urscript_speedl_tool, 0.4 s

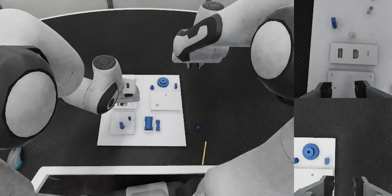R 208 638 547, 0 100 0, 100 0 -1, 25. L -127 714 397, 0 100 4, 100 0 8, 29. Camera 809, 0 86 51, 100 0 0

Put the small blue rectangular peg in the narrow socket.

speedl(in_tool([0.000, 0.000, 0.000, 0.00, 0.00, 0.00]), a=5) # right
rq_move(169) # right
speedl(in_tool([0.133, -0.019, 0.005, 0.00, -0.02, -0.11]), a=5) # left
rq_move(160) # left
